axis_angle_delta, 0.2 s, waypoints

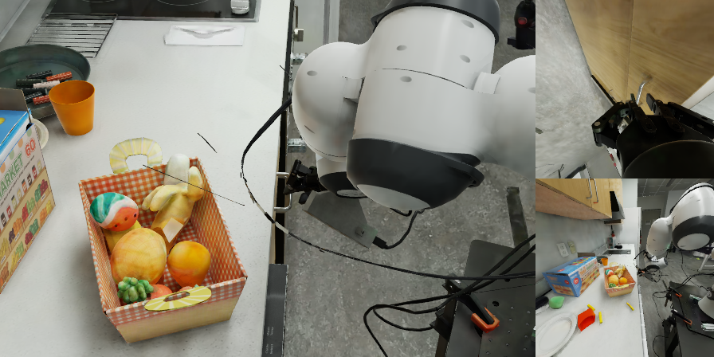R 512 -276 95, 67 -29 -69, 74 25 62, 32. Camera 216 692 959, 27 -73 -63, -94 -34 0

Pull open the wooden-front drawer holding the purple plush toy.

position: 0.6 -0.2 -1.1; rotation: 0.77 -0.06 -0.63 1.6; gripper: 3.1
